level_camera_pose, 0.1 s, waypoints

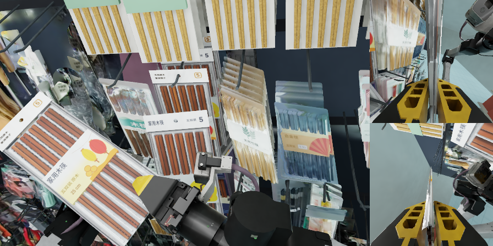R -144 430 341, -79 -27 55, -7 93 35, 9. L -131 589 434, 99 -7 -10, -12 -32 -94, 9. Camera 1743, -12 67 73, 98 18 0
R464608335421473555493593535009 L467647358599493490488468406009

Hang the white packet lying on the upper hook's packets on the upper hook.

R462618330412461526484577562000 L467643364599493490488464407000
